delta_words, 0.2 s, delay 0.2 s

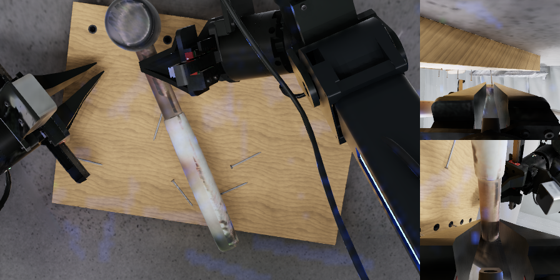R -81 611 -10, -89 44 -14, -41 -89 -19, 20. L -158 658 -22, 73 37 57, -62 3 78, 9. Camera 708, -4 99 -14, 100 5 0

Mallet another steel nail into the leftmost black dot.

R right 3 down 8 near 1 tipnear 1 cw 1 tipright 2 close 20 L right 1 up 7 away 1 tipaway 2 cw 1 close 1
